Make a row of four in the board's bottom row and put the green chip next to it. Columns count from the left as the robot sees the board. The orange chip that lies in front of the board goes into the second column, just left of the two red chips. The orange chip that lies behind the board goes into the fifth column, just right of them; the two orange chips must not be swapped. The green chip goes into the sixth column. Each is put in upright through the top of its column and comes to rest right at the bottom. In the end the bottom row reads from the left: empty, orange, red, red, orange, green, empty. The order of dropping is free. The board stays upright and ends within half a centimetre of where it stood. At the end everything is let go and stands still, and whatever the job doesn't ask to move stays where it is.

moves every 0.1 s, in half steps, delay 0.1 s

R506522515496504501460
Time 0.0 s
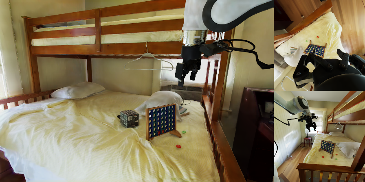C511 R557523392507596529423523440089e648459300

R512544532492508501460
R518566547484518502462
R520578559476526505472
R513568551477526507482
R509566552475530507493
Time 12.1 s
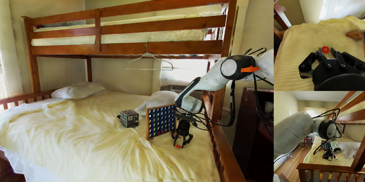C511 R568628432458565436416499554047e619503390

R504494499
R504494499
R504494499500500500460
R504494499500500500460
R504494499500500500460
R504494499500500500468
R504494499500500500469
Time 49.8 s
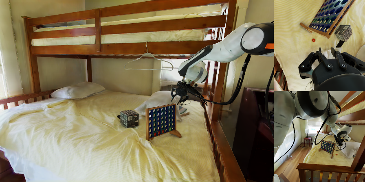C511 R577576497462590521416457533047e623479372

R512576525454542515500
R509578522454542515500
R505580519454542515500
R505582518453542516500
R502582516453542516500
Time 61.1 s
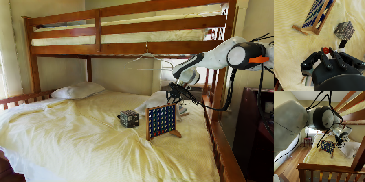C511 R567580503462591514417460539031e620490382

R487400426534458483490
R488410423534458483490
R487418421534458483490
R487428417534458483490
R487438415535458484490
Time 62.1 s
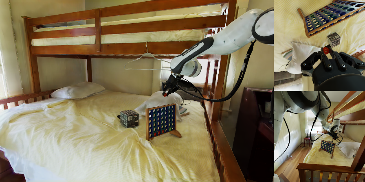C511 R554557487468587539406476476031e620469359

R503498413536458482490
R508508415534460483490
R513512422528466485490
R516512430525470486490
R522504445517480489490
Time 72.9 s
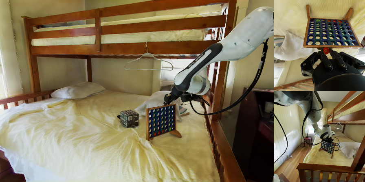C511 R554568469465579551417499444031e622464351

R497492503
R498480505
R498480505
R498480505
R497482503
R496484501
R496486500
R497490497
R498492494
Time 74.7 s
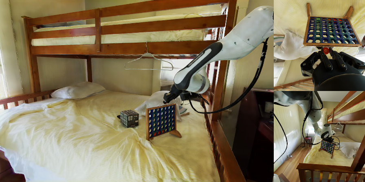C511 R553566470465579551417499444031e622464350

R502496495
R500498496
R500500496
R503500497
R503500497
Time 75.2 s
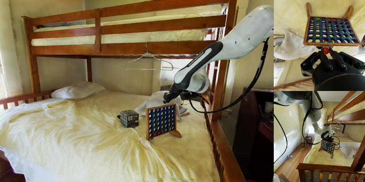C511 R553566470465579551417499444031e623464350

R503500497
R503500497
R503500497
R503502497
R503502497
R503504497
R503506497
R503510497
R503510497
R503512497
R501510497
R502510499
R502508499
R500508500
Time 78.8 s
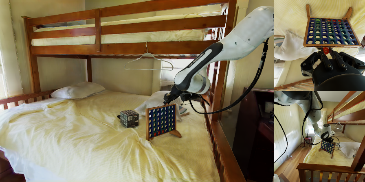C511 R554567469465579551417499444031e623464350

hold
R499502503
hold
hold
hold
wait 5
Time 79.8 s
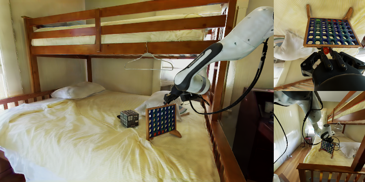C511 R554568469465579551417499444031e622464351

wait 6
R498504501
R500510500
R500510500
R500508500
hold
hold
hold
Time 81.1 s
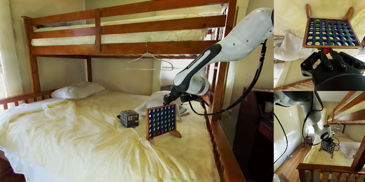C511 R553569469465579551417499444031e622465351

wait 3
R503498501500500500517
R502498499500500500517
R502498499500500500517
R500498500500500500509
R499500498
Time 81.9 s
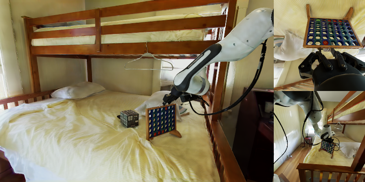C511 R554569469465579551417499444048e622465351

hold
hold
hold
hold
hold
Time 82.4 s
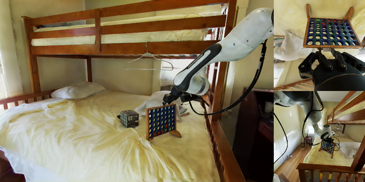C511 R554569469465579551417499444048e622465351

hold
hold
hold
R500488500
R498476501
R503450497
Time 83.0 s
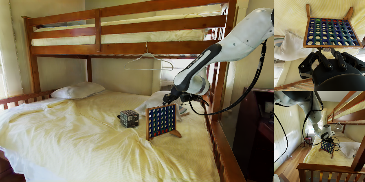C511 R554568469465579551417499444048e622465351

R505426492
R516410475
R525402458
R530416450495502498500
R532434445493502498500
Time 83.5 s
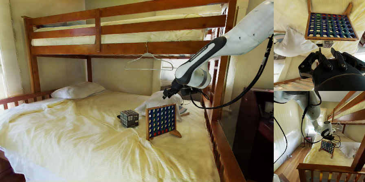C511 R554556470464577553418500443048e624462346

R530464450492502497500
R525486458492502497500
R518500468492504497500
R516504475492504497500
R513504478493504498500
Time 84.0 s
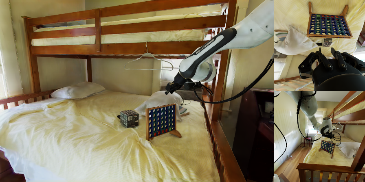C511 R556549466464577552418500443048e627459339

R514500480495502498500
R512500480495502498500
R512498480495502498500
R512498480495502498500
R512498480495502498500
R512498480495502498500
R512498480495502498500
R510498481
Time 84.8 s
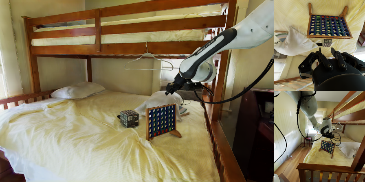C511 R556550465464578552417500444048e628459339

R508496486
R505498492
R502500495
hold
hold
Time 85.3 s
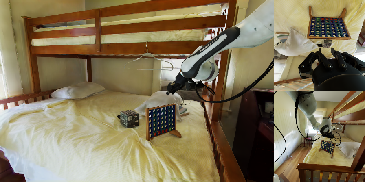C511 R557550464465578551417499444048e628459337

hold
hold
hold
hold
hold
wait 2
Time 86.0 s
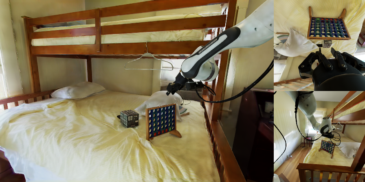C511 R557550463465579551417499444048e628459337

hold
hold
hold
hold
hold
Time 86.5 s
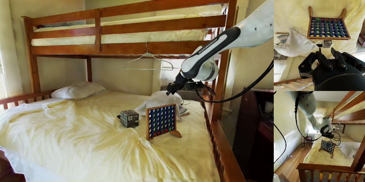C511 R557550463465579551417499444048e628459337

done
